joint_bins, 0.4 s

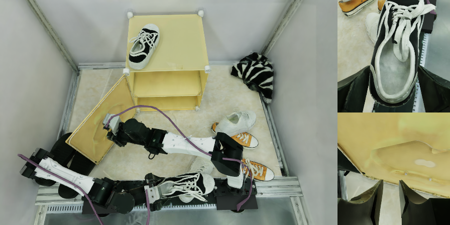R joints 69 111 85 9 -2 -2, 202 243 214, 30 91 -30, 95 -31 0, 24. L joints -113 45 27 -2 -37 -7, -15 15 187, 27 -93 -26, -96 -25 -8, 70. Camera -113 4 996, 47 -1 -88, -3 -100 0

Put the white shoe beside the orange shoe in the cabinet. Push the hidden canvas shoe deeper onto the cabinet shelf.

132 111 112 125 137 131 70 128 128 129 133 127 129 87
